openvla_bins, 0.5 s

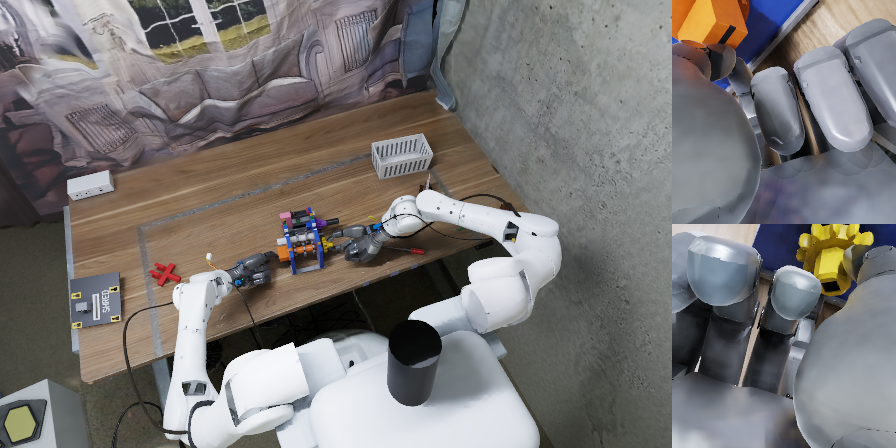R -20 59 1361, -99 12 3, -11 -74 -67, 17, tips -46 -152 229, -45 -179 230, -8 -128 156, 13 -124 144, 20 -139 139. L -178 93 1348, 93 -25 27, -17 35 92, 0, tips -43 167 217, -45 171 217, -16 144 139, 0 148 130, 17 150 127. Camera 1238, 0 -55 -83

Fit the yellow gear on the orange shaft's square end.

129 128 128 127 128 128 84 125 133 130 127 125 129 128 128 128 128 128 128 128 128 128 128 128 128 128 128 128 0 128 128 128 128 128 128 128 128 128 128 128 128 128 128 128
